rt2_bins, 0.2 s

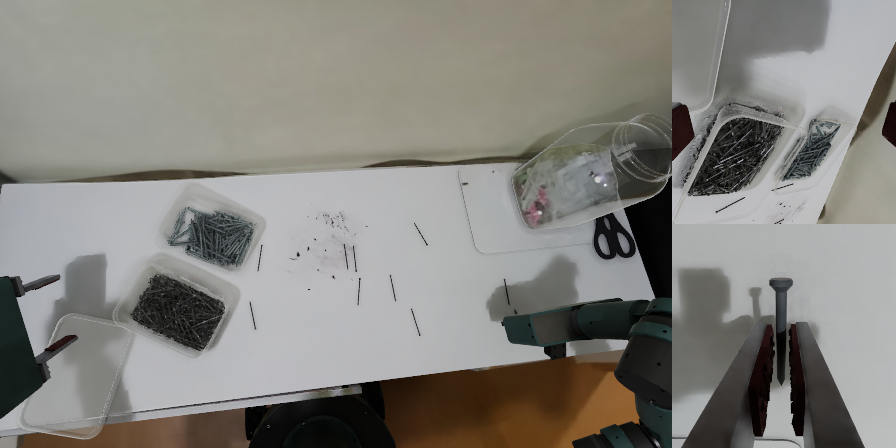R 349 -363 57, 0 1 -100, -6 100 1, 6. L 444 383 124, 45 -19 -88, 89 7 44, 86. Camera 382 38 697, 27 -12 -96, -11 -99 10

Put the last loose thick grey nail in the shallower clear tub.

0 128 128 137 128 128 128 255 128 128 128 128 128 128 0
